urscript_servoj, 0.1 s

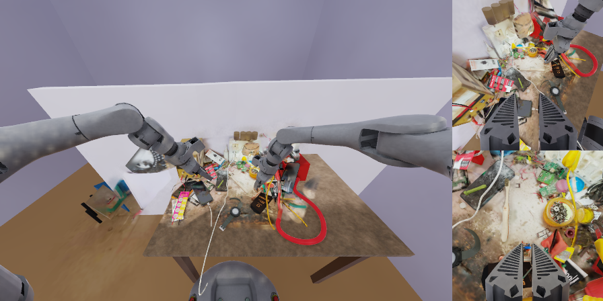R joints 35 -41 -107 -85 99 -57 -11, 559 -161 26, 16 13 -98, 61 -79 -1, 22. L joints -29 73 78 -127 -91 63 3, 502 126 201, 31 -39 -87, -79 -62 0, 59. Base. Camera 54 26 663, 82 0 -58, -1 -100 -2
servoj([0.6114, -0.7242, -1.8640, -1.4776, 1.7362, -0.9966, -0.1876]) # right
rq_move(208) # right
servoj([-0.5134, 1.2747, 1.3634, -2.2111, -1.5872, 1.1000, 0.0540]) # left
rq_move(131) # left
set_base([0.000, 0.000, 0.0000])

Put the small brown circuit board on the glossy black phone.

rq_move(220) # right
rq_move(127) # left
set_base([0.000, 0.000, 0.0004])
